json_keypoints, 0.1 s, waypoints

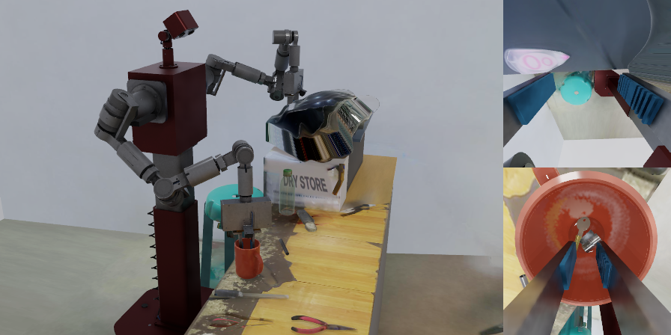R 446 -396 68, 4 -7 -100, -87 -50 0, 24. L 360 388 312, 0 -3 -100, 0 -100 3, 74. Camera 947 -1740 862, -32 88 -34, 94 34 0
{"right": {"points": [441.0, -387.9, 187.3, 465.4, -384.8, 67.8, 426.8, -406.8, 67.6]}, "left": {"points": [359.7, 392.0, 431.5, 359.8, 341.1, 313.2, 360.2, 435.0, 310.0]}}

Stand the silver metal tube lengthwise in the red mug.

{"right": {"points": [440.4, -387.9, 187.2, 464.5, -386.0, 67.7, 426.9, -407.6, 67.7]}, "left": {"points": [359.8, 392.0, 431.5, 360.0, 341.0, 313.2, 360.3, 434.9, 310.0]}}
